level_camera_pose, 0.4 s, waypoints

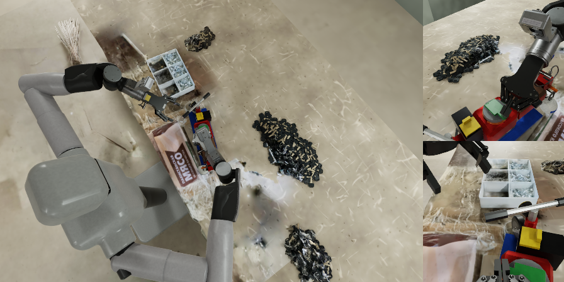R -59 897 277, -45 43 78, 87 2 49, 0. L -154 828 338, 79 53 -29, -34 0 -94, 69. Camera 1046, 1 97 24, 100 -1 0
R485724319455543578587502549000 L462707334579553471466500406069

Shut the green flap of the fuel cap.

R485726318454543578587503549000 L462707334579553471466500406070
